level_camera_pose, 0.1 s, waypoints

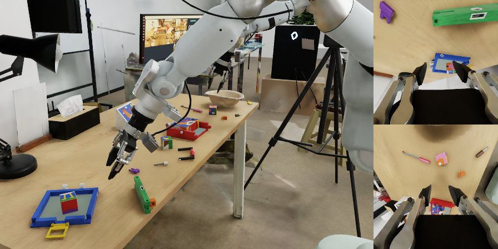R 126 343 1461, -30 95 5, 85 29 -43, 46. L -213 410 779, -54 84 -11, 32 8 -94, 63. Camera 484, 0 33 94, 100 0 0
R532586615470595505585529457046 L447602445446584489532508406063

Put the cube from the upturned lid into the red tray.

R532586615470595505585529457047 L438603435448584487534506406064
